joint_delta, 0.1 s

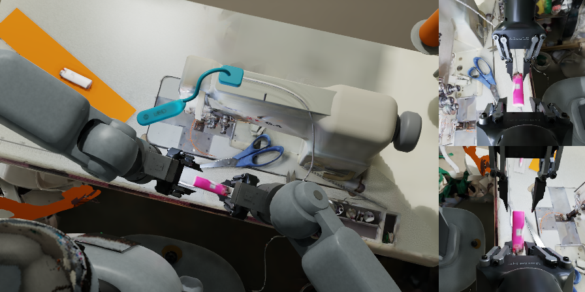R joints -72 26 3 132 0 -37 -49, 264 -124 95, 17 49 -85, 99 -9 14, 22. L joints 146 64 -82 -128 -82 32 -14, 264 -69 133, 9 -46 -88, -98 9 -15, 42. Camera 69 -165 1267, 24 6 -97, 23 -97 0

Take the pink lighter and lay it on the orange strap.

R500500500500500500500478 L514543524531492466485501
